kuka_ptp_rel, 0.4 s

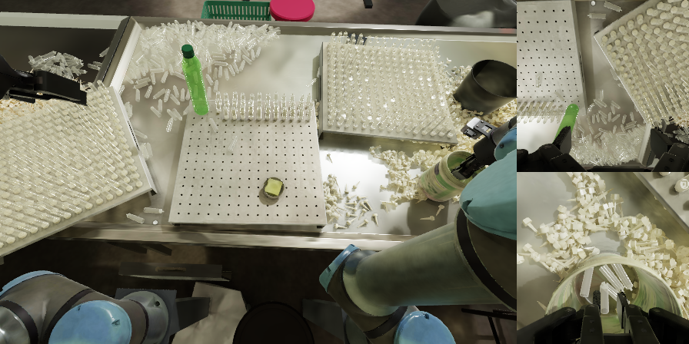R joints 42 -84 118 -123 -91 92, 408 -566 102, 0 0 -100, 65 -76 0, 21. L joints 72 -126 112 -105 -83 -15, 380 357 411, 48 -2 -88, 1 100 -2, 87. Camera 86 2 747, 43 1 -90, 3 -100 1

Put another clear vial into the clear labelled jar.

R: PTP_REL {A1 -0.05, A2 -3.71, A3 -4.62, A4 8.28, A5 0.00, A6 -0.04}
R: GRIP(20.9)
L: GRIP(87.6)
